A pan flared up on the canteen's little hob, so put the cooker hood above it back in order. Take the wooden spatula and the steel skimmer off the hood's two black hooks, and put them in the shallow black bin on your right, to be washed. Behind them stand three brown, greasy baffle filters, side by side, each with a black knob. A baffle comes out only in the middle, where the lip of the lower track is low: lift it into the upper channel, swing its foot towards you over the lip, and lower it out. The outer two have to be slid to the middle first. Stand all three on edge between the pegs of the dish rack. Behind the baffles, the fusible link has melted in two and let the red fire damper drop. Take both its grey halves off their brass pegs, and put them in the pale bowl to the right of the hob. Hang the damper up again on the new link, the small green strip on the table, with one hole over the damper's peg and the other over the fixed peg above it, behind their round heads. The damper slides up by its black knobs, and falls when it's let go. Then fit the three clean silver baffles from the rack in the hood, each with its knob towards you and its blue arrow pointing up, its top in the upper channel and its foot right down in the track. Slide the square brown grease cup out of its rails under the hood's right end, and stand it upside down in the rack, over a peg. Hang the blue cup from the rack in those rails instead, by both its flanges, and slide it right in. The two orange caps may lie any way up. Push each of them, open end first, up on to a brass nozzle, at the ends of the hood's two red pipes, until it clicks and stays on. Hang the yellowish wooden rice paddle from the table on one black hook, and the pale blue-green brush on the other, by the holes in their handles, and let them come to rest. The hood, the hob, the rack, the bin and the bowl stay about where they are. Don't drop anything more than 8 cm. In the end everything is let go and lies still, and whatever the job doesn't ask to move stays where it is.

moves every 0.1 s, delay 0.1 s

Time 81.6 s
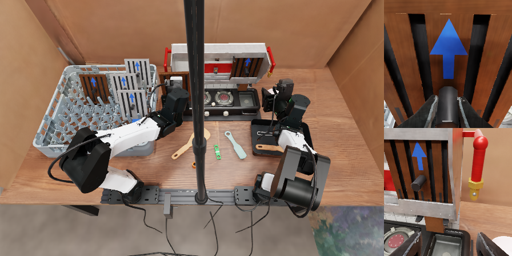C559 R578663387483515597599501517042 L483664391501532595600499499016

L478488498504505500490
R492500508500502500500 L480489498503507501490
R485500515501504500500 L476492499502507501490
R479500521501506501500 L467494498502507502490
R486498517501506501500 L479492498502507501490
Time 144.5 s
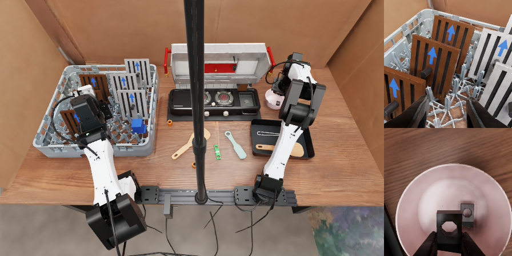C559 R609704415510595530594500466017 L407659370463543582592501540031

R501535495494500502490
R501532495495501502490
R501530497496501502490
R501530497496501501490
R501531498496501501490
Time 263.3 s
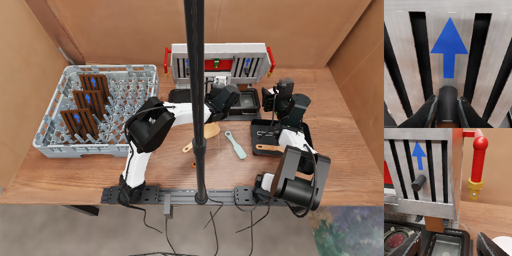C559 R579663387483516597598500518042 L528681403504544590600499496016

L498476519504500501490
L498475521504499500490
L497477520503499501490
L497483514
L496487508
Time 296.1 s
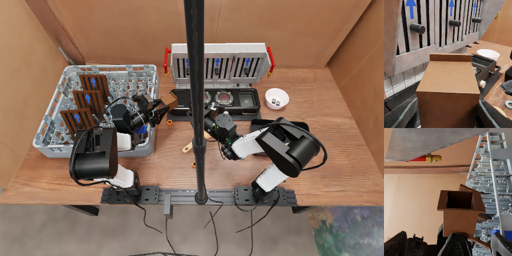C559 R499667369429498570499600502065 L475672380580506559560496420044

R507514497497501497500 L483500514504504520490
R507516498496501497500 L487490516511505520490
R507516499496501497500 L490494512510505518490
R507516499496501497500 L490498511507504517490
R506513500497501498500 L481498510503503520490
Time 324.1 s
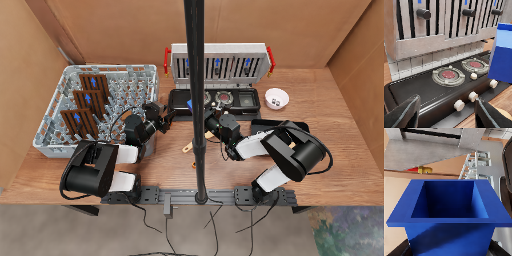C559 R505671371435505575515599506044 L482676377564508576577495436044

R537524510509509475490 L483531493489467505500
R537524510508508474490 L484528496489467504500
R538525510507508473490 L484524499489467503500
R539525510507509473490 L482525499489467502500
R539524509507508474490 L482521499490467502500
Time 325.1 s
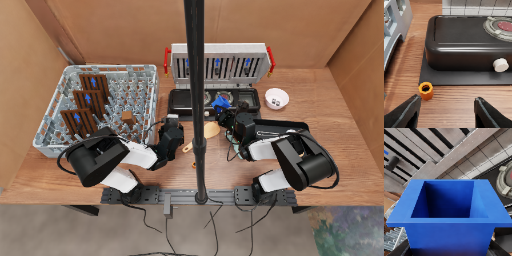C559 R532682378460520589570570516044 L481698372506538592600498495044

R540525508504509475490 L479533504501486502500
R532524505501508479490 L482531502499493502500
R533524504501508479490 L484523497497496504500
R537522504502509478490 L486512495497497504500
R542525505501510475490 L488508494498498504500
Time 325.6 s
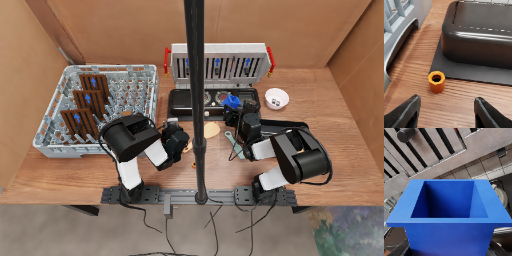C559 R542684381472519594585551515044 L478707374494537593600498508044

R542525504500510474490 L488507494498498503500
R541524504500510473490 L488507494498498503500
R540524503500510473490 L488507493498498503500
R539520509500510473490 L489507494498498503500
R538517514501510474490 L492504496498498502500
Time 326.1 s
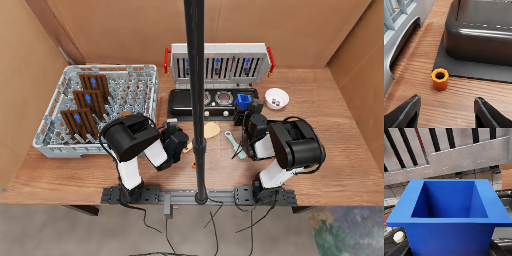C559 R556687385490517598598520507044 L476708374493538592600499508044

R526519523500507480490 L495502498
R516520528499504487490 L497500499
R509520522497502493490 L499499499
R508518518497502496490
R506515517497502498490
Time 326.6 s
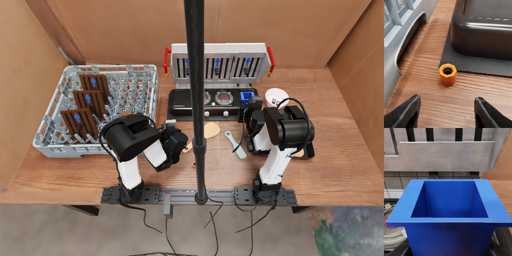C559 R563692393498516599600500503044 L475710373491539592600501510044

R505515517497502499490
R506514512497502500490 L501498500
R506515510496502500490 L501498501
R505514509496502500490 L501498501
R505513510496502501490
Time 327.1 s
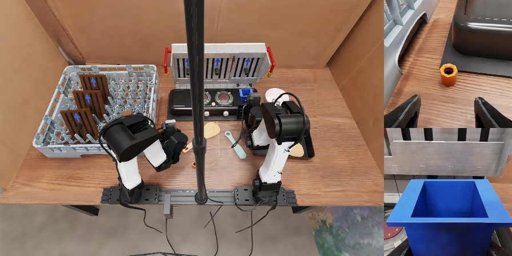C559 R562693398497516599600499503044 L474709373490539592599501510044

R505515509496502501490
R505515509496502501490
R505515508496502501490
R505514506496502501490
R505515503495502501490
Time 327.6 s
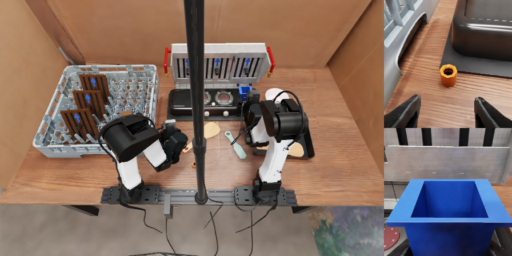C559 R562693402497515599600499503044 L475709373491539592599501510044

R506516501495502501490
R506515501496502501490
R506514501496502501490
R506514501496502501490
R505509501497502501490
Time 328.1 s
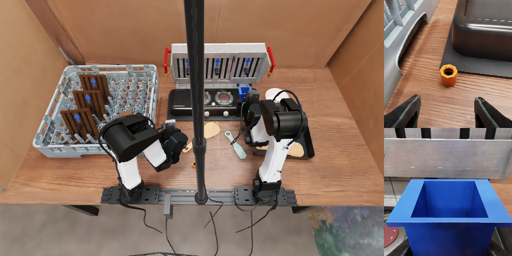C559 R562695402498517599600499503044 L474709373490539592599501510044

R505506501
R504504501
R503502500
hold
hold
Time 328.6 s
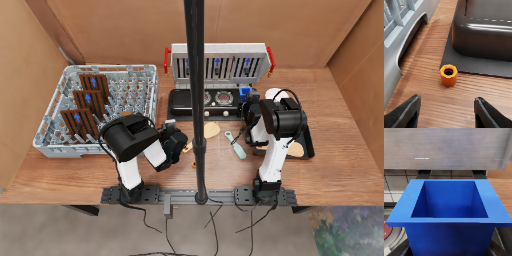C559 R563696402499519598600500501044 L474709373490539592599501510044

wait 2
R500500503
R500500506
R500500507
R500501507
R500502507
R500501506
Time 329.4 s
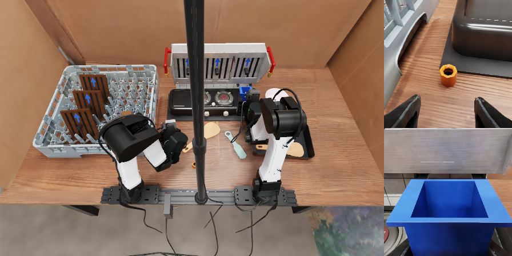C559 R564696405499519598600500501044 L475709373491539592600500510044

R499502507
R499502508500500499490
R499502507
R499502506
R499502507
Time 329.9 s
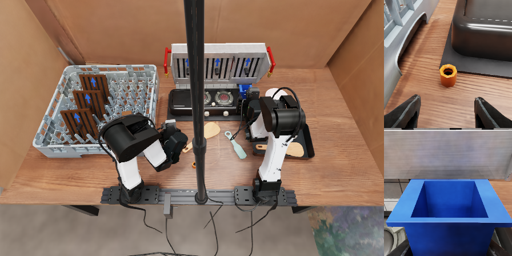C559 R564696407500518598600500500044 L475709373491539592600500510044

R499502507
R500505504499501499490
R501508501498501499490
R501510499
R501511499497502499490
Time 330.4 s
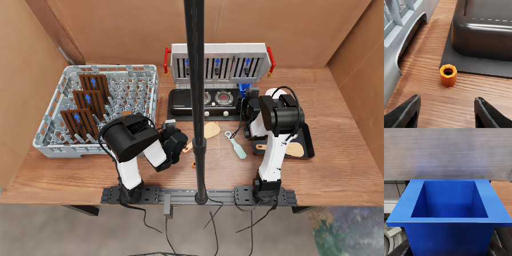C559 R564697409500519598600500500044 L475709373491539592600500510044

R502512499497502499490
R503512499497502499490
R503512499497502499490
R503512499497502499490
R503512498497502499490
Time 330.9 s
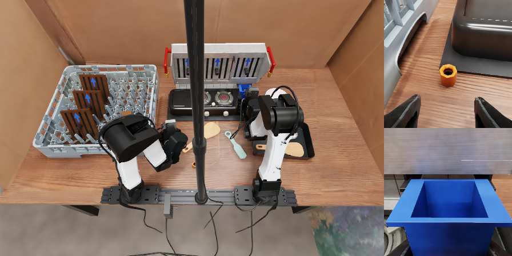C559 R564698409500520598600500500044 L475709373491539592600500510044

R503512498497502499490
R503512498497502499490
R502513501496502499490
R502514504496502499490
R502514505496502499490
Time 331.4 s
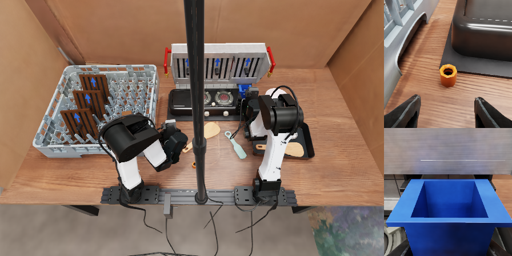C559 R564698410500520598600500500044 L475709373491539592600500510044

R501515504495501499490
R501515503495501499490
R501514502496501499490
R501513502496501499490
R500510502497500499490
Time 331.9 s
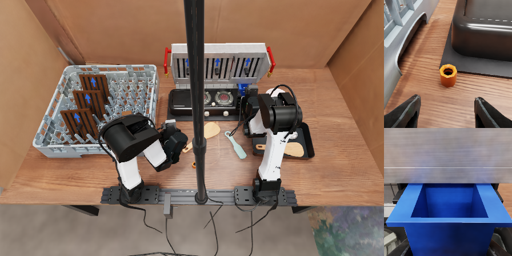C559 R564698413500520598600500500044 L475709373491539592600500510044

R500508503
R500506503499500499490
R500505503
R499505505
R499505507
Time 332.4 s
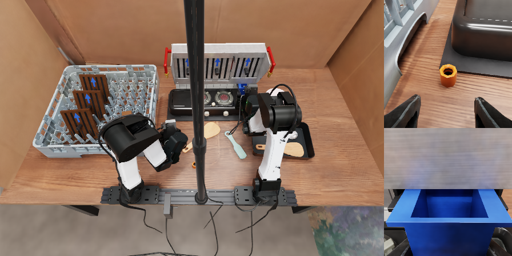C559 R564698415500520598600500500044 L475709373491539592600500510044

R499505506
R499505506
R499505507
R499505506
R499505506
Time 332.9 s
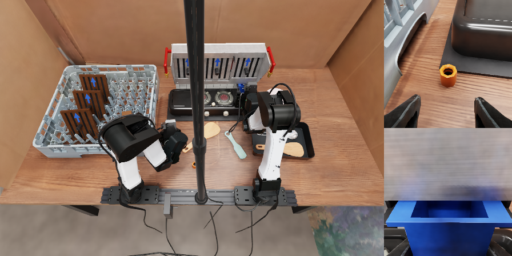C559 R564698418501520598600500499044 L475709373491539592600500510044

R499505507
R499505506
R499505506
R500505507
R500505506
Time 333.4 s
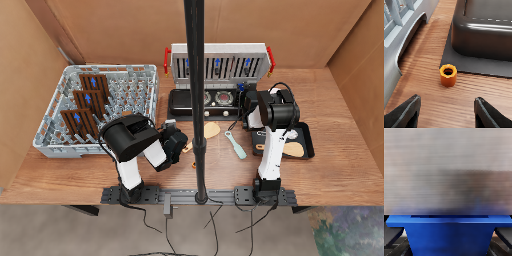C559 R564698421501520598600500499044 L475709373491539592600500510044

R500503506
R499502506500499499490
R499500507
R499500506501499500490
R499500504
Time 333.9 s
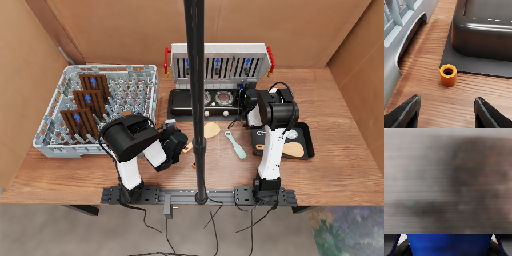C559 R564698423501520598600500499044 L475709373491539592600500510044

R499500504
R499500504
R499500504
R499500504
R499500504
R499500504
R499500504
R499500504 L502502508502495499500
R499500504 L504503517503489498500
R499500504 L502511521503484499500
R499500504 L495517519502481499500
R499500504 L491520516502481499500
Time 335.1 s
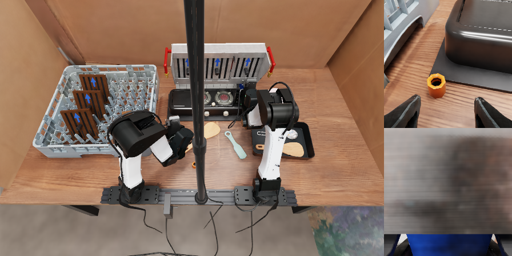C559 R564698423501520598600500499044 L478710378484538591599500517044

R499500504 L490518515503481498500
R499500504 L491515515502486498500
R499500504 L491512514502491498500
R499500504 L491511511501494499500
R499500504 L491513506500496501500
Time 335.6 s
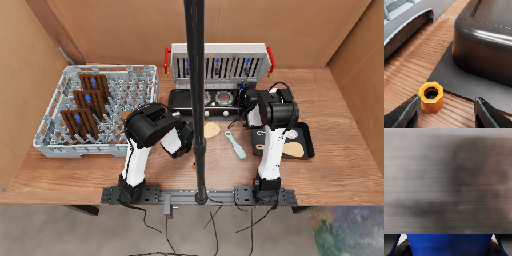C559 R564698423501520598600500499044 L476716385471538588595497533044

R499500504 L491513503499498502500
R499500504 L491513501498499503500
R499500504 L491514500496500503500
R499500504 L492516499496500504500
R499500504 L492515499496501503500
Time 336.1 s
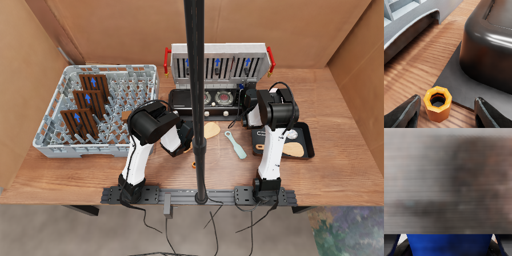C559 R564698423501520598600500499044 L474717388468537587593497535044

R499500504 L494514497496501503500
R499500504 L495512496496501503500
R499500504 L496512495497501503500
R499500504 L496511495497500503500
R499500504 L496512494497500503500
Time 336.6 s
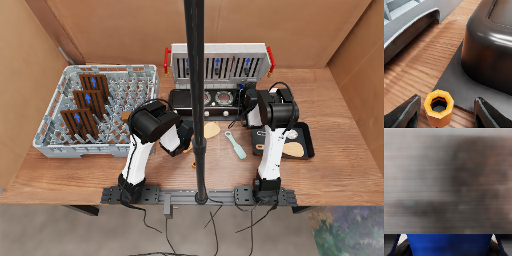C559 R564698423501520598600500499044 L473718389468537587594497535044

R499500504 L496512494497500503500
R499500504 L496509495497500502500
R499500504 L496507496
R499500504 L497507496
R499500504 L498504496498505501500
R499500504 L499502496499509501500
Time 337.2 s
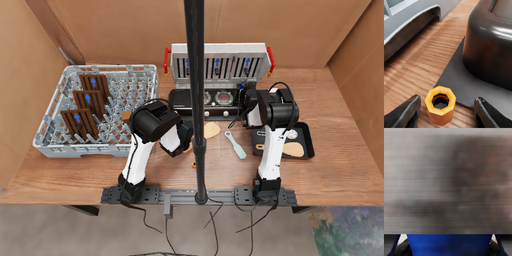C559 R564698423501520598600500499044 L473719389469537587594498535044

R499500504 L499503496498515502500
R499500504 L499505496496519504500
R499500504 L499510496494522506500
R499500504 L501513497494525506500
R499500504 L504513497494519506500
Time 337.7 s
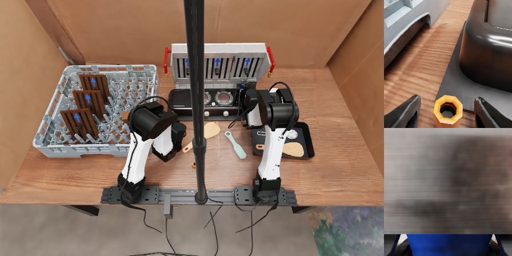C559 R564698423501520598600500499044 L471717390484534593598495519044

R499500504 L506511496494514505500
R499500504 L508506496497509503500
R499500504 L504503496498505501500
R499500504 L501503496498503501500
R499500504 L500503496
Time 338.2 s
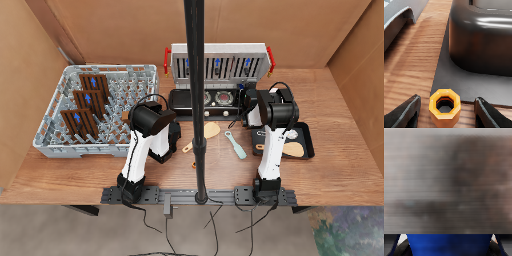C559 R564698423501520598600500499044 L473720390495537593600500506044

R499500504 L500501497
R499500504
R499500504
R499500504
R499500504
R499500504 L500499500500500500465
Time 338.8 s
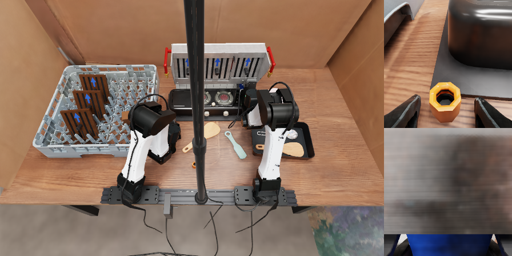C559 R564698423501520598600500499044 L473721389496539592600501504044

R499500504 L500499500500500500465
R499500504 L499499500501499500485
R499500504 L499499500501499500487
R499500504 L499499500500499500488
R499500504 L499499500500499500487
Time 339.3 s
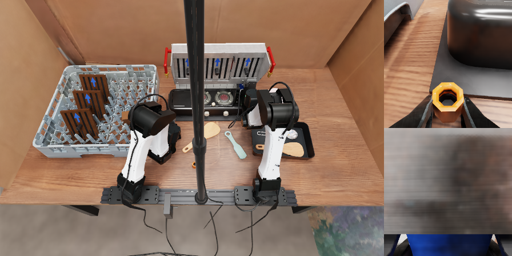C559 R564698423501520598600500499044 L473721389496539592600501504022

R499500504 L500488501501499499490
R499500504 L500476501
R499500504 L500468502
R499500504 L501464504504499498490
R499500504 L501476503503499498490
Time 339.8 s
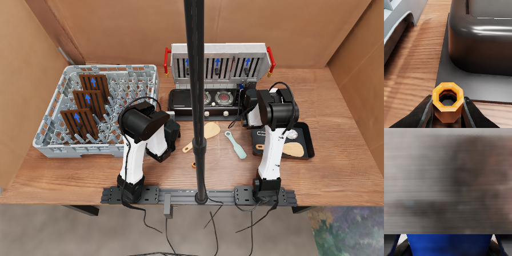C559 R564698423501520598600500499044 L473715388496541591600502503022

R499500504 L500487502503499498490
R499500504 L499494502
R499500504 L499496501
R499500504 L499496502
R499500504 L499496502
R499500504 L500496502
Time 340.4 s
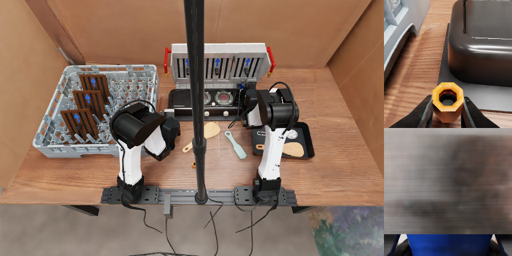C559 R564698423501520598600500499044 L473711388496539592600501503022

R499500504 L499497502
R499500504 L499497501
R499500504 L499498501
R499500504 L500498501
R499500504
R499500504
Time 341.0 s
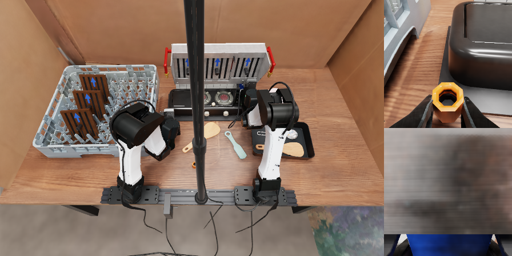C559 R564698423501520598600500499044 L473711389496538592600501504022

R499500504
R499494505503500499533
R499488507505500500533
R499489505504500500520
R498491504504499500500
R498496501
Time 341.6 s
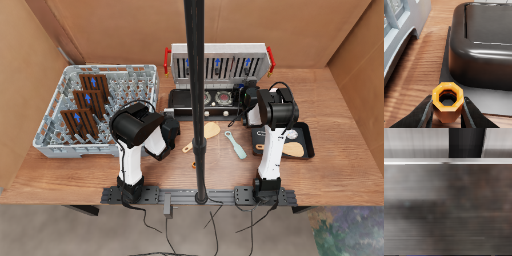C559 R564696425501517599600500499075 L473711389496538592600501504022

R498497501
R497499487
R495499474500499500500
R495504464
R495497463
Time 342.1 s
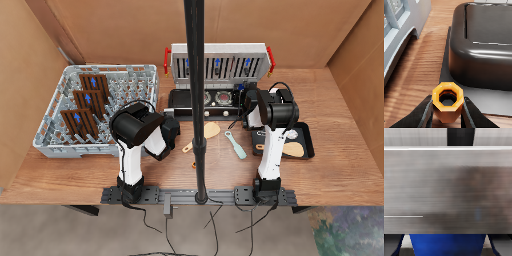C559 R564697422501516599600500499075 L473711389496538592600501504022

R496490461501500500500
R496492457499499500500
R495495461498499500500
R489493461494495499500
R485492458490492498500
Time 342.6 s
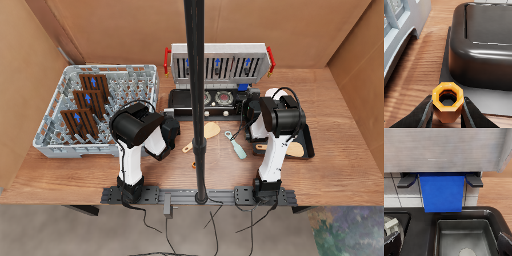C559 R565698407503520598600499497075 L473711389496538592600501504022

R484489467493492498500
R481483477493490497472
R479489480488489496472
R479486476486487495486
R478481476488487495500
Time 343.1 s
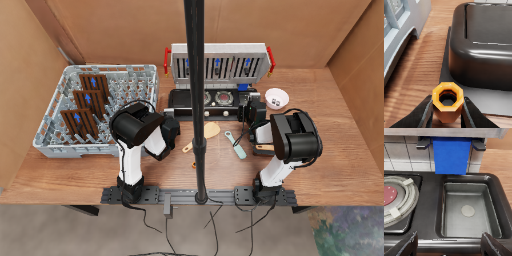C559 R563698392499544590600497502048 L473711389496538592600501504022

R478483475487486495500
R479486475486486495500
R481487477486487495500
R482488479486488494500
R485490486489490495500 L509490494499506501490
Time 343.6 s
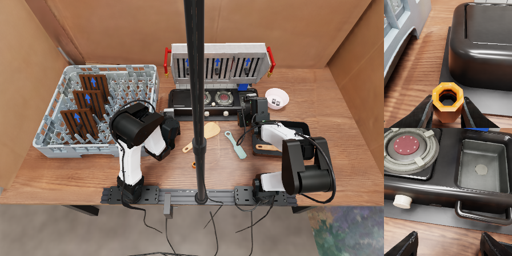C559 R560697380494570571599494514048 L473711389496538592600501504022

R487492492492491497500 L517480488499512501490
R489494495494492498500 L516468496501515500490
R489497494494493499500 L512468502500517501490
R489500494494493499500 L509470508498518503490
R488501496496493500500 L508478509499514502490
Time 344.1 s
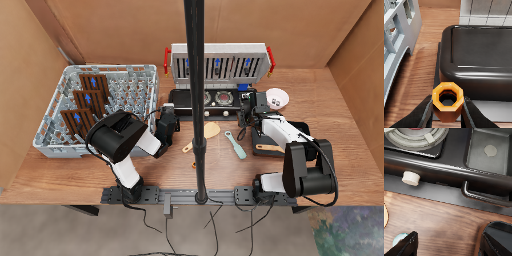C559 R559696375494580560598493519048 L474700388504538592600500495022

R486502494494492498500 L509473519501515500490
R483502491490491497500 L506474525500516501490
R482502490488491495500 L502468530501518500490
R486500495493492496500 L508471524502517500490
R487501493491492496500 L510473525502519500490
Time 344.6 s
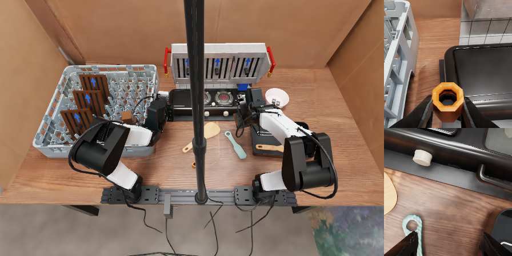C559 R556698372494588547596493526048 L471690397514540591599500485022

R489503489487492495500 L509475528502521501490
R488503490488492495500 L507474529502520501490
R488503488487492495500 L518480526501518501490
R488504483484491494500 L527489523499516502490
R487504479481490494500 L522488518499511501490
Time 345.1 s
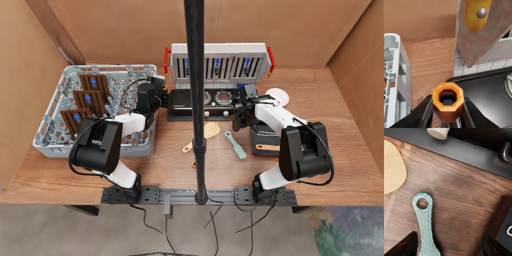C559 R553699367496595530595494532048 L471679407527537589596500471022

R487504478481490494500 L515484513500507501490
R489509478483491496500 L509485507500505501490
R490514480487493498500 L507488504500505501490
R492517480489494499500 L506489501500505501490
R492513482491494500500 L506487501502505501490
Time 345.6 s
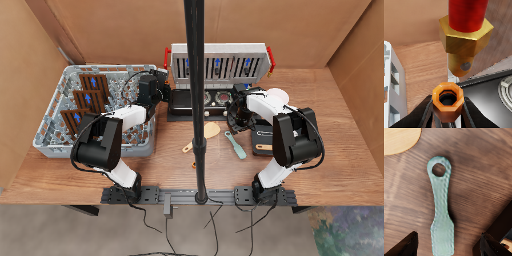C559 R550702359501600503592498540048 L474676411531541586594500467022

R494514487494496500500 L505487502503504500490
R496516491496496501500 L505489503503504500490
R497517491496497501500 L505491503502504500490
R497517491496497501500 L505491503502504500490
R497516492497498501500 L505491503502504500490
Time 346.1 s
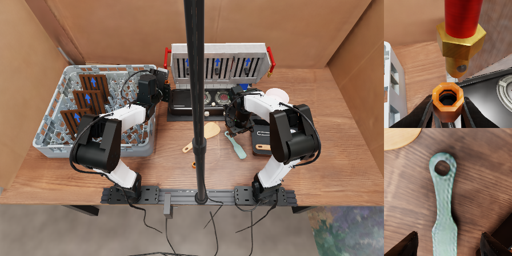C559 R550706358502600500591498541048 L474675411531541586594500466022

R498515492497498501500 L504493503502503500490
R499515492497498501500 L503496501
R499514491497498501500 L502499501
R498511490496498501500
R498509489496498501500
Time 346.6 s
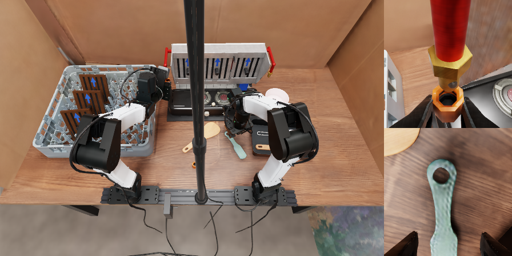C559 R550709359501600501591498541048 L476672411534539585593500463022

R498508490496498501500
R498507490496498501500
R498507490497498501500
R498506492497498501500
R497504495
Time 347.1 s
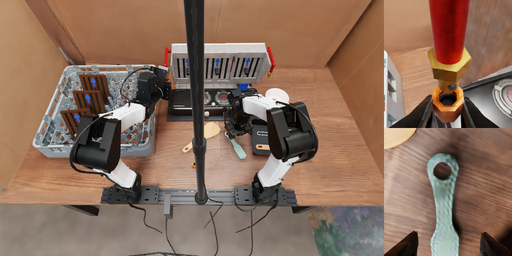C559 R550710357501600499591499541048 L476672411534539585593500463022

R498502498
R499501498
hold
hold
hold
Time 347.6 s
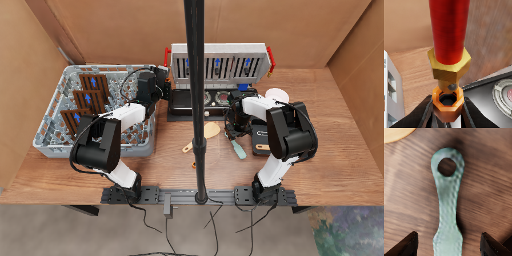C559 R550711356500600498591501542048 L476672411534539585593500463022

hold
L498498500500499501490
L497494500499498502490
L498485502501498501490
L499474503505499500490
L500455504511499499490
L500441504515499498490
L500442503514499498490
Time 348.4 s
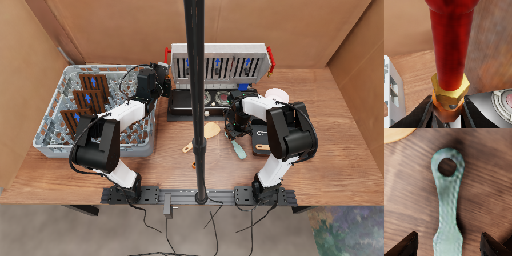C559 R550711356500600498591501542048 L476669412534539586593501463022

L500440503514499498490
L500436503514499498490
L500433503515499498490
L500433503517499497490
L500433503518499497490
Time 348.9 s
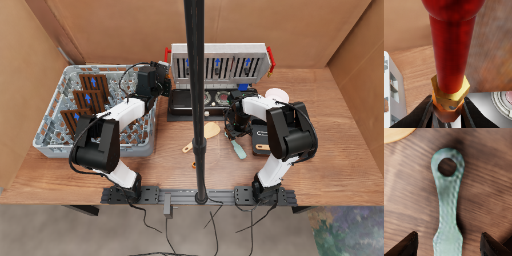C559 R550711356500600498591501542048 L476669412533543584593500463022

L500442502515500498490
L500450500513500498490
L501456500511500498490
L500460499510500498490
L500464499509500498490
